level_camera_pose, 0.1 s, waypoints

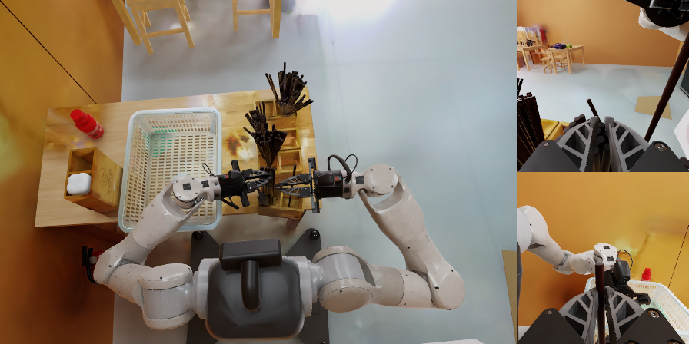R 52 800 242, -99 12 -3, -4 -12 99, 7. L 14 914 311, 94 24 25, 26 1 -97, 7. Camera 1210, -1 94 34, 100 1 0
R513700311401512497496488599007 L504729328594524525526501403007

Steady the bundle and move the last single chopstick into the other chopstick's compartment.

R516699310401513497496487599000 L503730328593526525526500403007
